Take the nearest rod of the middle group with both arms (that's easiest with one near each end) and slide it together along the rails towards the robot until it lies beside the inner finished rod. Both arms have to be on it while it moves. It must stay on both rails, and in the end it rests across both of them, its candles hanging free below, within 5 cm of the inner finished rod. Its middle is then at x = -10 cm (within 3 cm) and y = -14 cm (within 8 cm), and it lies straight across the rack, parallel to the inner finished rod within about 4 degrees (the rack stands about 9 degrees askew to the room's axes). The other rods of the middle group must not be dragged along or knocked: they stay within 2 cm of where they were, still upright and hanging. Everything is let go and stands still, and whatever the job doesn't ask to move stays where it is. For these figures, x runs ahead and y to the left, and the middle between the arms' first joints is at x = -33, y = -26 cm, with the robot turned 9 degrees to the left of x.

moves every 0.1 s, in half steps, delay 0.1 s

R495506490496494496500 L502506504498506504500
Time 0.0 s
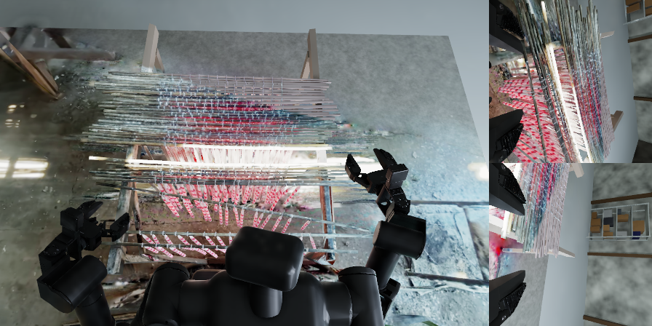C567 R602747372476528593597499525082e601771249 L405747315529558576593500464082e418756216

R489510481494490494500 L503512510496512508500
R493510484494492494500 L504510508496510508500
R491510481494492494490 L504512508494510508489
R487512477492488492490 L503514510493514510489e477472489
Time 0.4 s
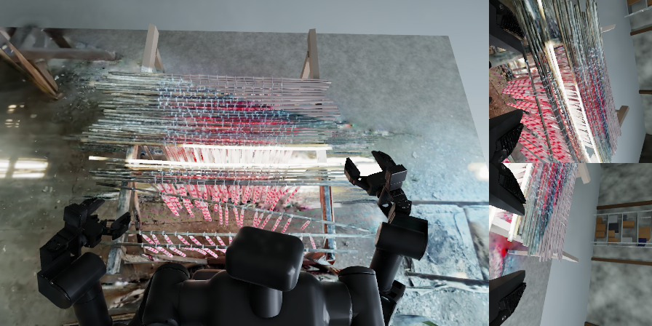C567 R601748369472532591595496530082e605769247 L405748317531561573591503459082e416754216

R487514475492488492492 L505516510493514510490e475468486
R489514475492488492495 L506516508493514510494
R491510483494492494500e529484484 L502510506496510508500
R493508484494492494493e529482486 L502512508496510508493
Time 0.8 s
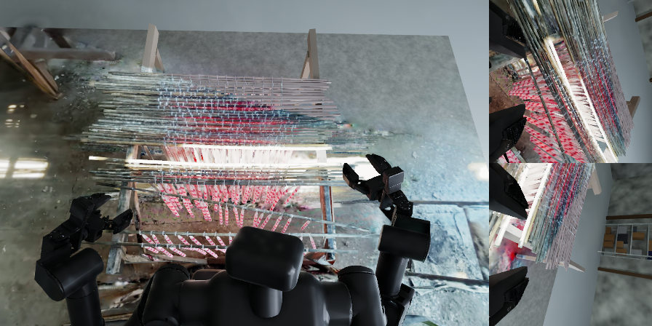C567 R598751364467538586592493539073e610767244 L406751319533566567586508450071e411749215

R493512480492490492494 L503514510493512510493
R489514475492488492495 L505516510493514510494
R487514475492488492500 L505516510493516510500
R491510483494492494500 L502512506496510506500
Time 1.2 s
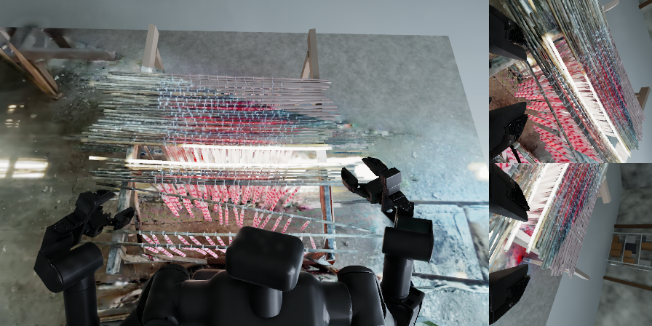C567 R596753360463544582588490546068e616763241 L407753321534571562581511442065e408745215

R491510483494492494493 L504512506496510508493
R487514479492488492493 L504514508493512510493e478472503
R487514475492486492494 L505516510491514510494e474468506
R487514475492488492500 L503518510491516510500
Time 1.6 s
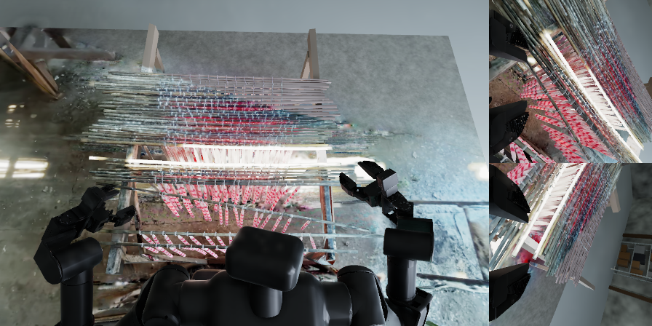C567 R594755357460549577585488551064e619760239 L408755322535574557576514436061e405742216

R493510484494492494500 L504512506496510508500
R491510483494492494493e523478489 L504512506496510508493
R489514479492488494493 L504514508495514510493
R491516477492488492494 L503516510493514510494
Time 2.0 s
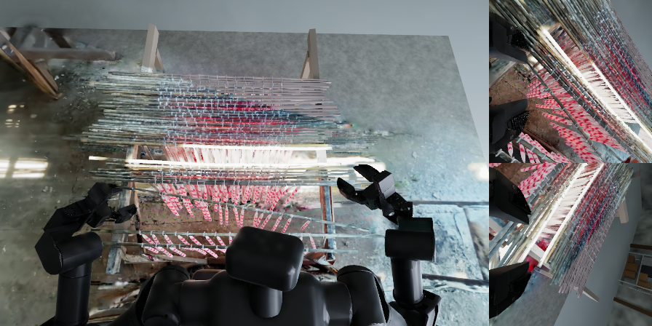C567 R591758353457554572580487558060e624756237 L408758324535578551570515430057e401738218

R489516477492488492500 L504518508493514510500
R493510484494492494500 L504512506496510508500
R493510484494492494493 L504512504494510508493
R489514479494490492494 L504514508493512510493
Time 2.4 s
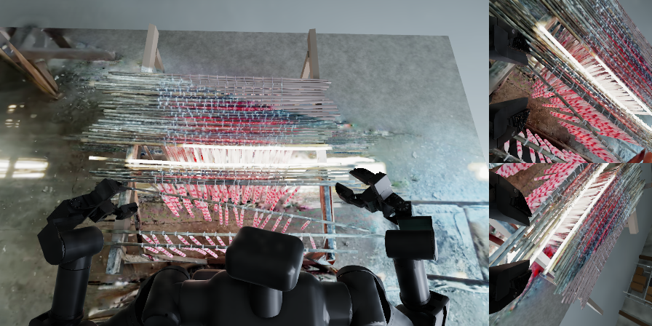C567 R589761348454561565574486565054e628751236 L409761326534583545561517423051e397734221

R487516477492488492495 L503516510493514510494
R487516475492486492500 L504518508493516510500
R491510483494490494500 L502512506496510506500
R491512483494492494493 L502512504496510506492
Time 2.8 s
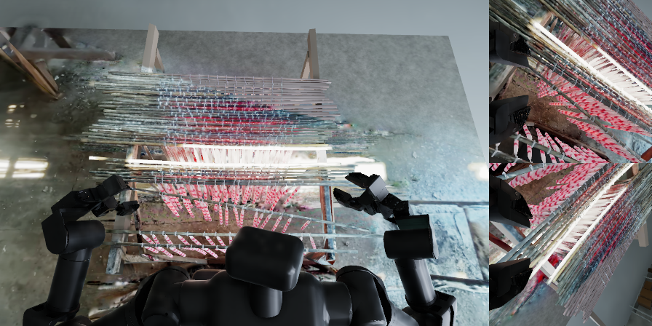C567 R587763344453566558568485572049e632747235 L410763328532587538552517417045e394730224

R489514479492490492493 L504514508493512510492
R487518475490486491494e522468499 L504518508493514512494e481468521
R487518475492486492500 L504518508493516512500
R493512484494492494500 L502512504494510506500
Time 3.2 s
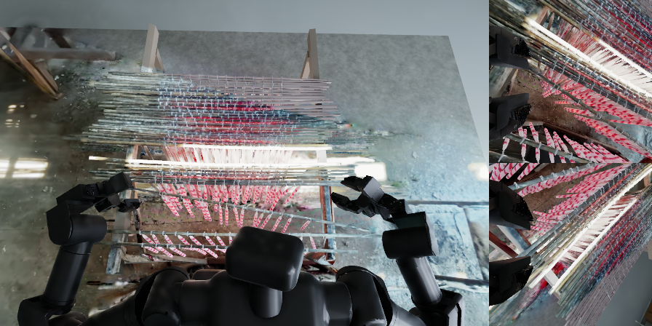C567 R585766341452571552562485577043e635743235 L410766329530589533545518412038e392726227

R493512484494492494493 L502512506496510506493
R489514479492488494493 L504516506493512510493
R487518477492486492495 L504518508493514512494
R487518477492488492500 L504518508493516510500
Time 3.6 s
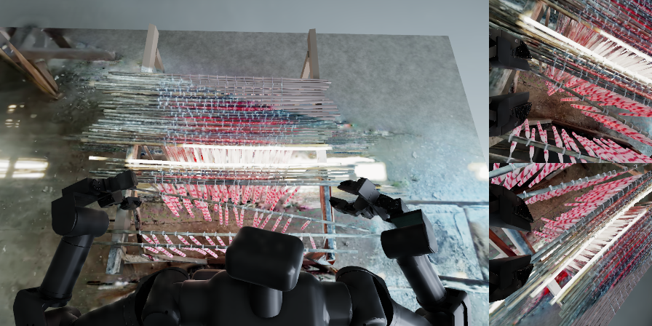C567 R583769337452576545555486582037e638739236 L411769331526593527535516408033e389721231

R489514483494492494500 L502512506496510506500
R491514483494492494493 L502512506496510508492
R489516479492488494493 L502516506495512510492
R487518475490486491494 L504518508493514510494
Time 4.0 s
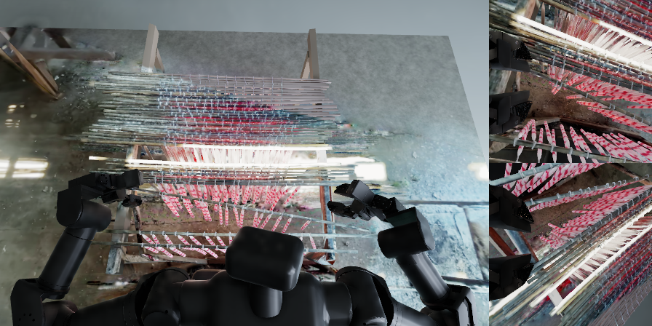C567 R581771333453580538548487586034e640735237 L411771333523595521526515405028e387718236

R487520475490488491500 L502518508493514510500
R491514483494492494500 L502512506496510508500
R491514481494490494500e512474509 L502514504496510508500
R489516479492488494500 L502516506493514510500
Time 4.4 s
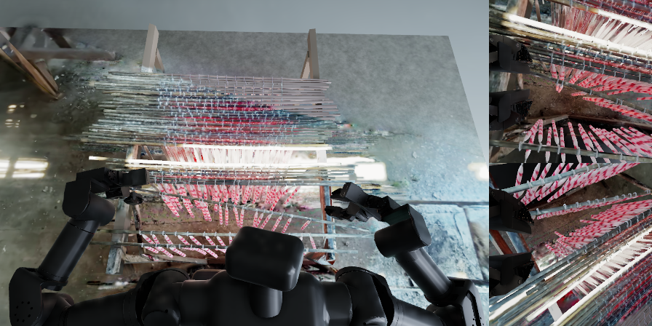C567 R579774329455584530541489591030e642730240 L412774334519597516517513402025e386714241

R491518479492488492500 L502518508493514512500
R491520479492488492500 L502516508493514510500
R493514486494492494500 L502512504496510506500
R491512487494492496500 L502512504496508506500
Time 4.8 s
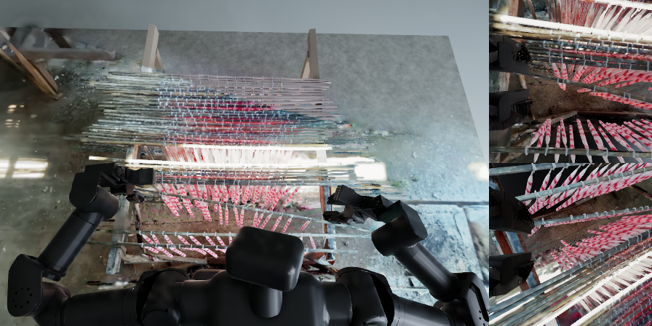C567 R578778325458588522533492594030e645725243 L412777336514598511507510401025e385710246

R491512485494492494500 L502514504496510508500
R493512486496492494500 L502512504496510508500
R495510488496492496500 L500512504496508506500
R495512488496492496500 L500510504496508506500
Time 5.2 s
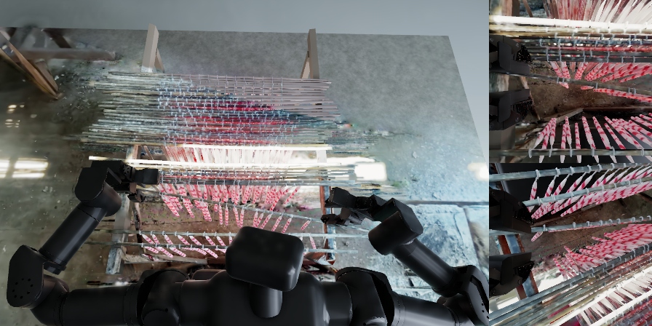C567 R576780323460590517528494596030e646721247 L412779337510599507501507400025e385707250

R495512490496494496500 L500510502496508506500
R494510492496494496500e507474518 L502510502498508506500
R496506494496496496500e505476514 L500508502498504504500
R500504496498496496500 L500506502498504504500
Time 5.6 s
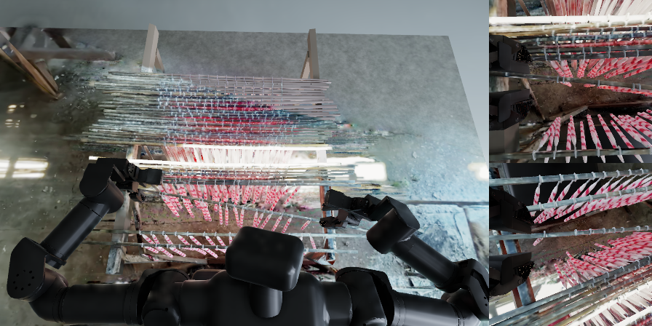C567 R575782320462591513523496597030e647718249 L413781337506600505496505400025e385705253

R498506496 L500506502498506504500
R498506494498496498500 L502506502498506504500
R496508494496496498500e503478514 L500506502
R498506496498496498500 L500506502498504502500
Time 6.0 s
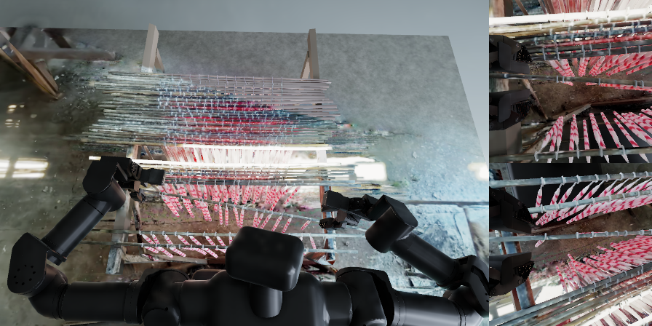C567 R574783319463592510521497598030e647716251 L413782338504600503492504400025e385703255

R500504498 L500506500
R498504494498498498500 L502504500498504502500
R496504494e503480514 L502504500
R500504498498496498500 L500504500498502502500
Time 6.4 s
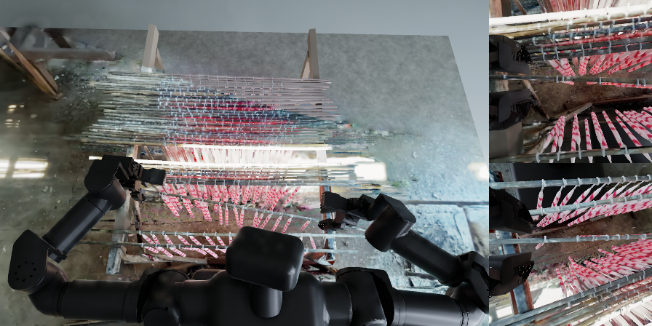C567 R574784318464593509519498598030e648713253 L413782338503600502490503401025e385702257

R502504500 L500506500498502502500
R500504498 L500506500498504502500
R498504496498498498500 L500504500
R498504496 L500504502500502502500
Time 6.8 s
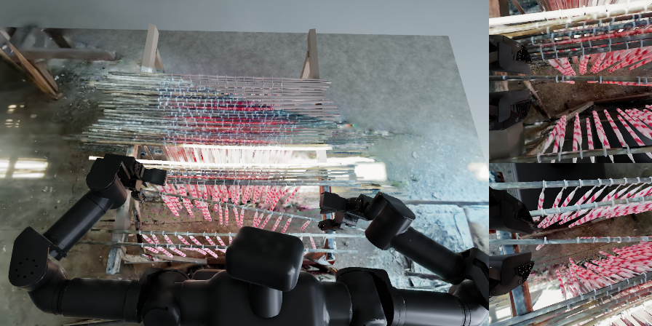C567 R573785317464593507517499599030e648710255 L413783338502600501488501401025e386702258

L500504502500502502500
R500504498498498498500 L500504500498504502500
R498504498e501474516 L500504500
R502504500 L500504500498502504500
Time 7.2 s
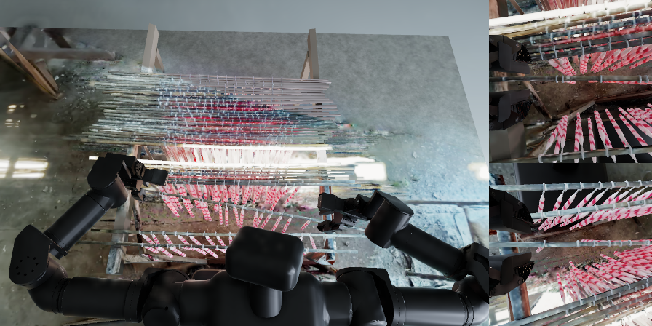C567 R573785317466594505516500599030e648706257 L413783339501600501486501401025e386701259

R500502500500498500500
Re500482508
Re500480508
hold
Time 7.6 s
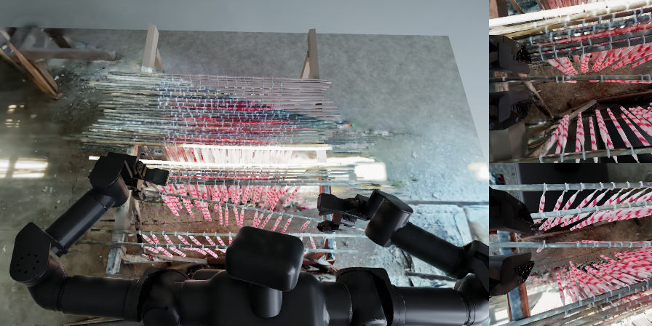C567 R573786317466594505514500599030e648704258 L413784339499600500486500401025e386700260

hold
hold
hold
hold
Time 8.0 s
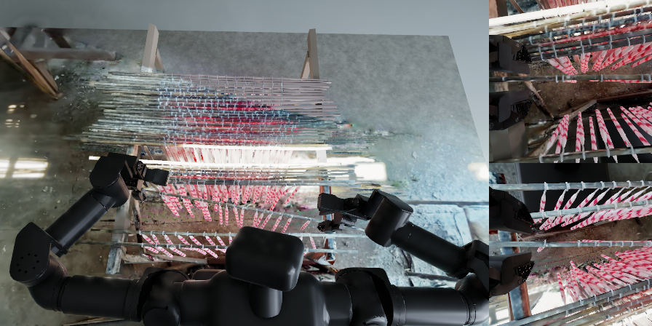C567 R573786317466594505515500599030e648703258 L413784339499600500486500401025e386700260

hold
hold
hold
R500508500 L500508502
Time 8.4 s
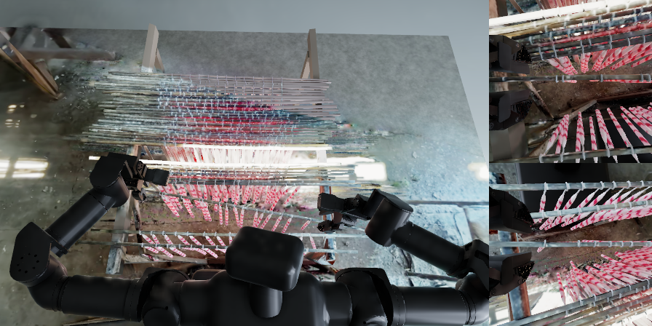C567 R573786317466594505515500599030e648703258 L413784339499600500486500401025e386700260

R500514502 L500514504
R500512500e499484512 L500512502
R502512500e499486512 L500510502
R500512500 L500512502
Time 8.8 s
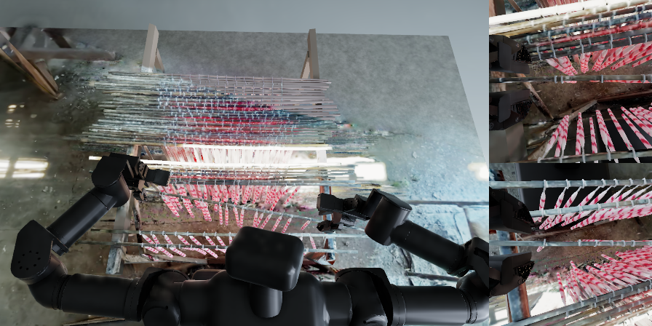C567 R573788317466594505515500599030e648702259 L413786339499600500485500401025e386700261

R500512500e497486512 L498512500
R500512500 L498512500
R502508500 L500508502
R502508498 L500506500
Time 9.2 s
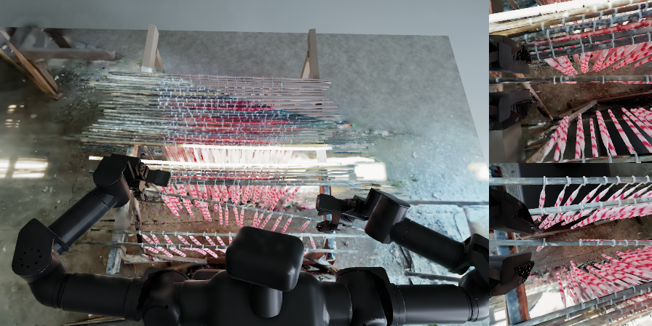C567 R573790317466594505514500599030e648700261 L413788339499600500486500401025e386700262

R500508500 L498508500
R500508500 L498508500
R502508498 L500508500
R500508498 L500506502
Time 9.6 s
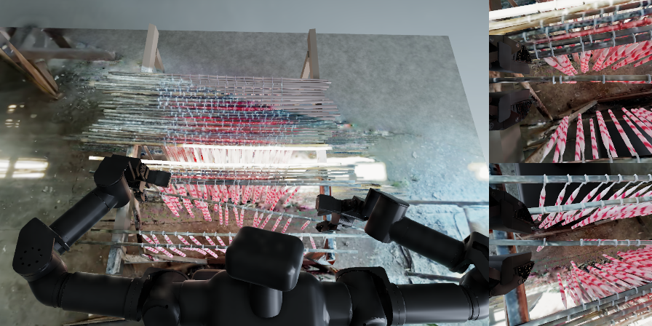C567 R573791317466594505514500599030e648698261 L413790339499600500486500401025e386700262

R500508498 L498506500
R500506498 L500506500
R500506500 L500506500
R500506500 L500504500
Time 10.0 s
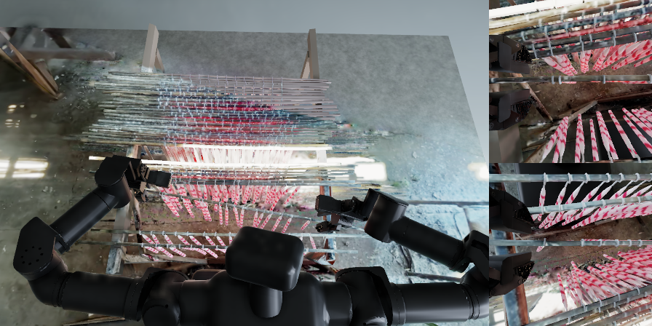C567 R573793317466594505515500599030e648698262 L413791339499600500486500401025e386700263

R502504500e500508502 L498504502
R502504498e500510500 L500506502
R498506496 L500506500
R498506498 L500506500
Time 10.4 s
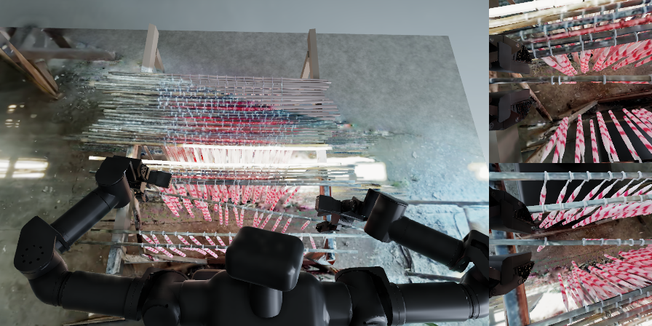C567 R573793317466594505515500599030e648698262 L413792339499600500486500401025e387700263

R500506500 L500506500
R500506500 L498504500
Re500508502 L498504500
R500502498500500500471e500510500 L500502502500500498475
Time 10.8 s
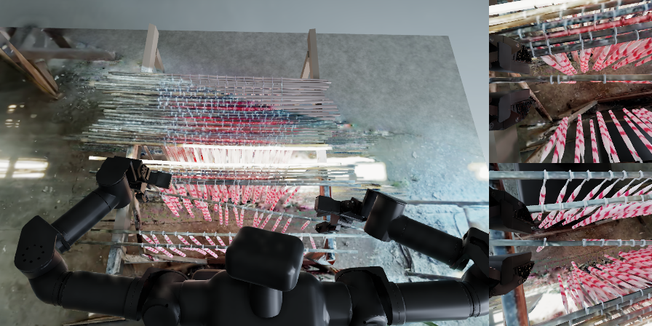C567 R573795317466594505515500599030e647697263 L413793339499600500486500401025e387700263

R500500498498500500471 L500502502500500498475
R500500498498498500479 L500500502502500500483
R502500502500500498492e500506498 L498500500500500500490
R500500500500500500491 L498500500500500500490
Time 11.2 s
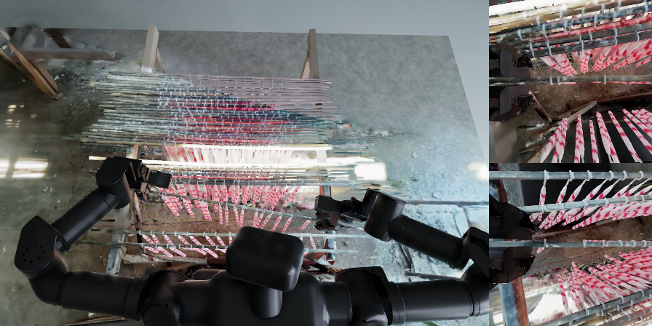C567 R573795317466594505515500599010e647697264 L413793339500600500486500401010e387700263

R500500500500500500491 L498500500500500500490
hold
hold
hold
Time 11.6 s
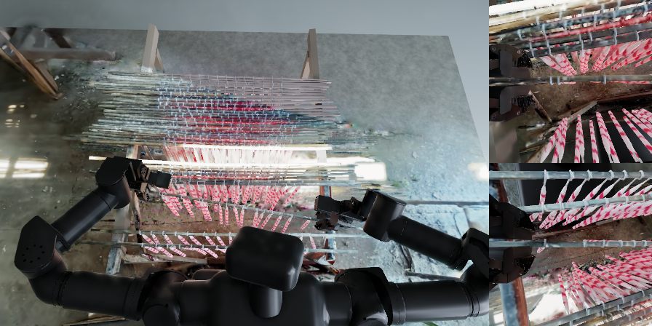C567 R573795317466594505515500599010e647698263 L413793339500600500485500401010e387700263

hold
hold
hold
hold
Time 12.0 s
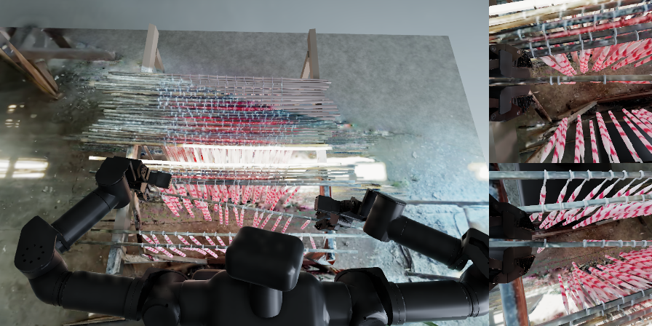C567 R573795317466594505515500599010e647698263 L413793339500600500485500401010e387700263

R500498500 L498498498
R500496500 L498498496
R502498498500498500491 L499498488500498500490
R502498498502496500491 L499498480500496500490
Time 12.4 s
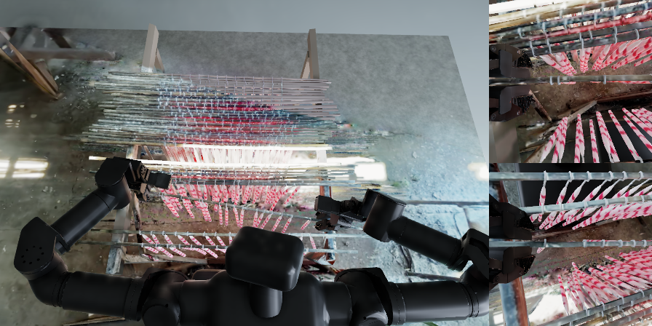C567 R573795317466594504514501599010e647699263 L413793338500600500486500401010e386701262

R500500496500496500491 L497498476500494500490
R500500496500496500491 L498498474
R502500496500494500491 L500498472502496500490
L499498484
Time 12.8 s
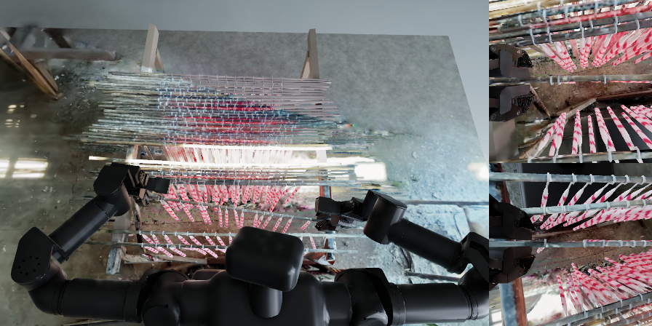C567 R573794316466594504511500599010e648701261 L413793333500600500488500401010e385704257

R500500496 L499498484500496500490
R500498496500496500491 L499498476
R500500496 L500498472500494500490
L499498484
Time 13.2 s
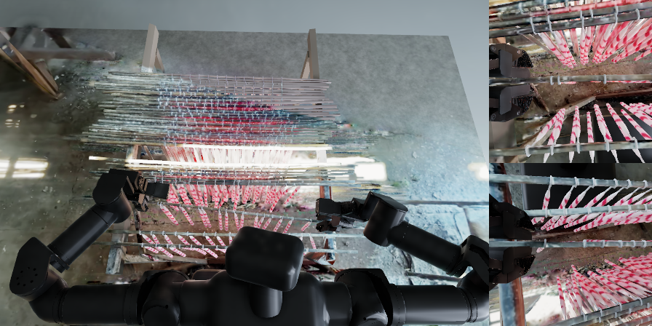C567 R574794316466594503509500600010e648702259 L413793328500600500491500400010e385707251

R500500496500496500491 L499498484
R500498496 L499498476500496500490
R500500494500496500491 L500498472
L501500484
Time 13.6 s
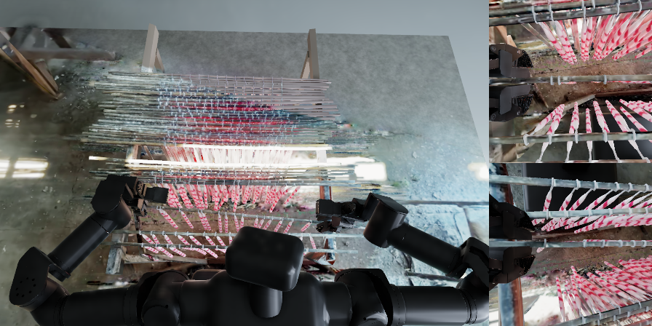C567 R574794315466594502507500600010e648704258 L412793325500600500493500400010e385710247

R500500496498498500491 L501500484502496500490
R500500496498496500491 L499498476500494500490
R500500496500494500491 L500500470
L501500482
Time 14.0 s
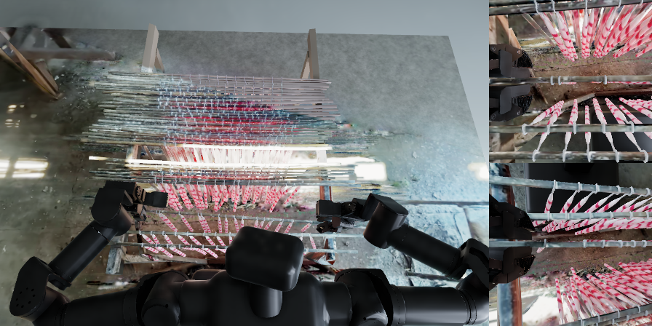C567 R574794315466594501504500600010e648704258 L412792320500600500496500400010e386713241

R500502494 L501500480500496500490
R500500494500496500491 L502500474
R498500494 L500500470500494500490
L499500480
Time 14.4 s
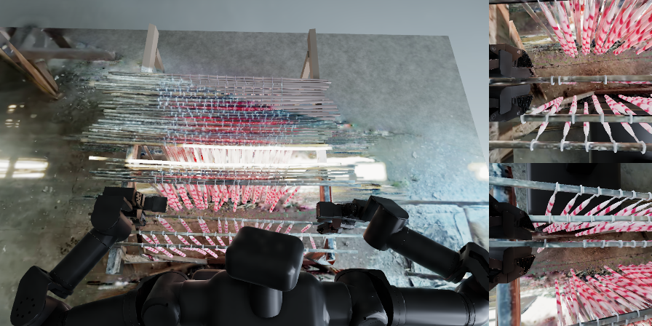C567 R574795314466594501502500600010e648706256 L412792315500600500498500400010e387715236

R500498498500496500491 L501500480
R500498498 L502500474500496500490
L501500480
L501500490
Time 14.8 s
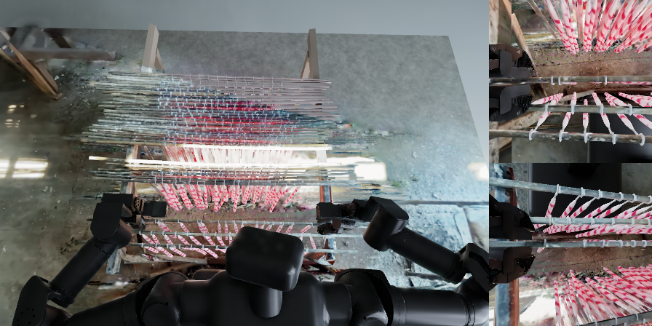C567 R574794313466594500500500600010e648707256 L412792311499600501501501400010e388717231

R500500502500498500514 L500500496498500500514
R500500502500498500507 L502500498498500500506e496488504
R500488502500498500507 L502488500500500500505
R500476500 L502474502
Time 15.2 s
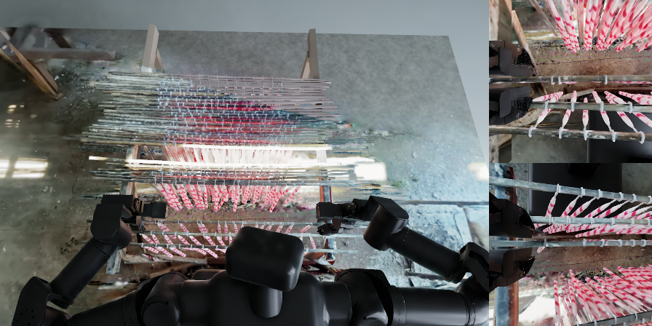C567 R574794314466594500499500600016e648707256 L412792310499600500501500400016e388716231

R498450500500500500512 L502448502500500498512
R498428500500500500512 L502426504500500498511
R496410502502498502536 L502408506504502500536
R496404500502498502531 L502402504504502500531e496478502
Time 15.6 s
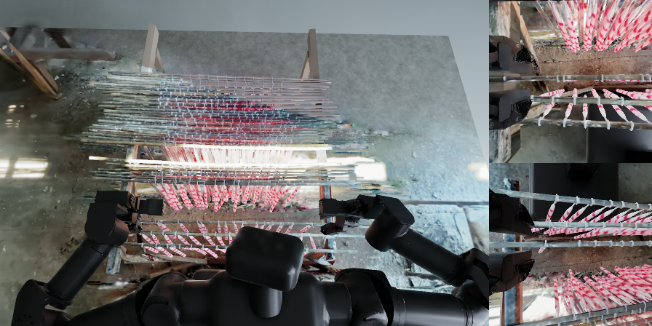C567 R574783313466594499499501600028e648709253 L412781310500600499502499400028e388716230

R498442502502498500523 L502440506504500500523e496478504
R498480504502498500510 L502478504502500500509
L504498498
hold
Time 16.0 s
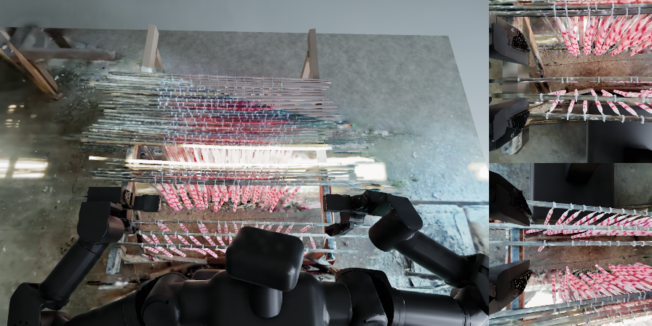C567 R574773314466594500499500600055e648709252 L412771310500600500502500400054e388714230

hold
hold
hold
hold
hold
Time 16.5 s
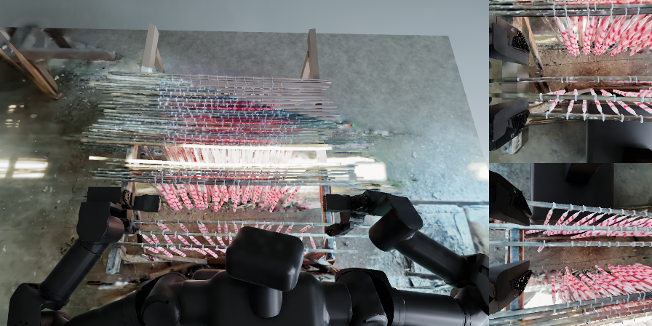C567 R574773313466594499499500600055e648709252 L412771310500600500502500400054e388714230

hold
hold
hold
hold
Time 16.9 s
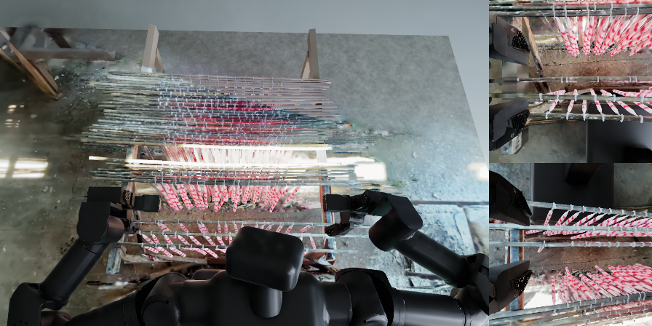C567 R574773313466594499499500600055e648709252 L412771310500600500501500400054e388714230

hold
hold
hold
hold
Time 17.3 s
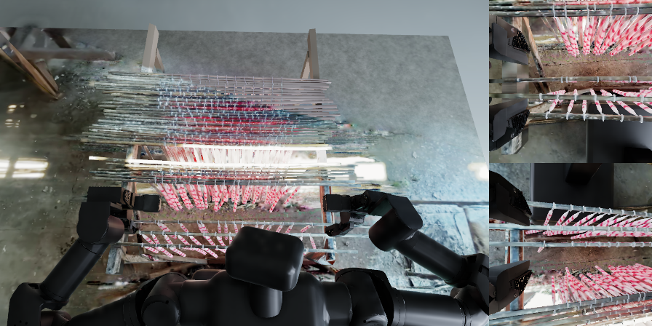C567 R574773313466594499499500600055e648709252 L412771310500600500501500400054e388714230

hold
hold
hold
hold
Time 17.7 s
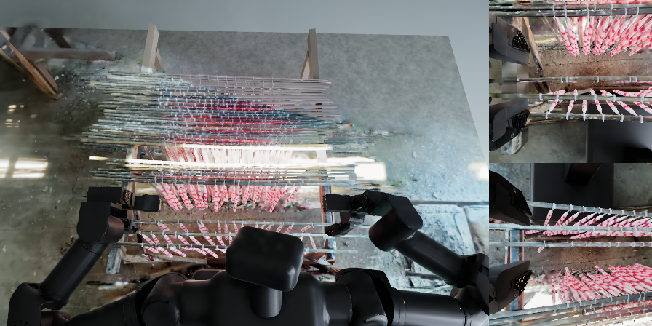C567 R574773313466594499499500600055e648709252 L412771310500600500501500400054e388714230

done
